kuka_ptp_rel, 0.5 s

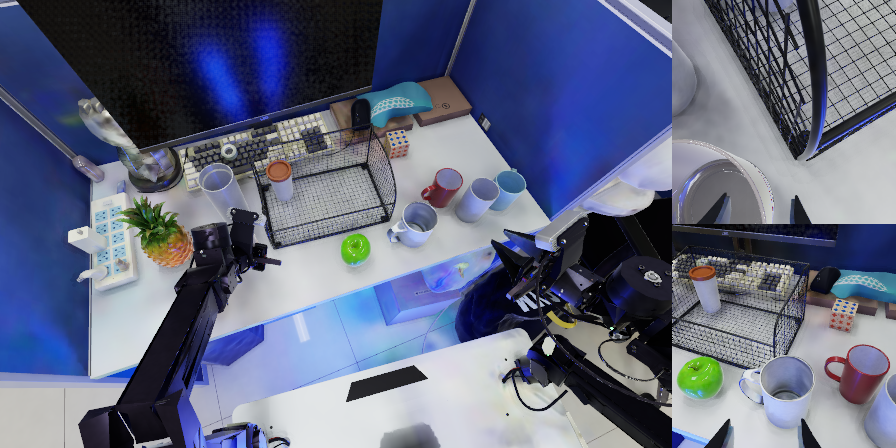R joints 22 23 40 -34 0 -1, 215 -215 276, 88 36 -31, 38 -93 0, 28. L joints -5 90 53 -12 13 19, 399 230 83, 58 -29 -76, -46 -89 -1, 27. Camera 67 120 773, 44 -11 -89, -24 -97 0

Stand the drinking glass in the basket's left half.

R: GRIP(27.3)
L: PTP_REL {A1 -0.06, A2 0.11, A3 0.11, A4 0.07, A5 -0.07, A6 0.00}
L: GRIP(0.0)
